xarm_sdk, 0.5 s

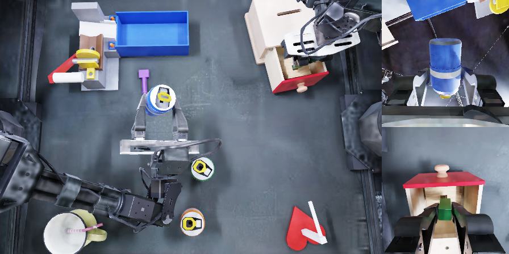R 157 -257 97, 3 5 -100, -15 99 4, 17. L 50 63 172, 100 -3 8, 0 94 33, 51. Camera -108 3 744, 18 0 -98, -2 -100 0
right.set_servo_cartesian([156.9, -257.2, 96.9, 177.6, 2.0, -171.4])
right.set_gripper_position(233)
left.set_servo_cartesian([50.1, 63.1, 172.4, 77.0, 70.3, 76.2])
left.set_gripper_position(689)

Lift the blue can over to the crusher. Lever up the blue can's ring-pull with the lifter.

right.set_servo_cartesian([157.9, -256.1, 82.9, 178.5, 1.0, -171.4])
right.set_gripper_position(0)
left.set_servo_cartesian([50.1, 63.2, 172.3, 77.1, 70.3, 76.3])
left.set_gripper_position(137)
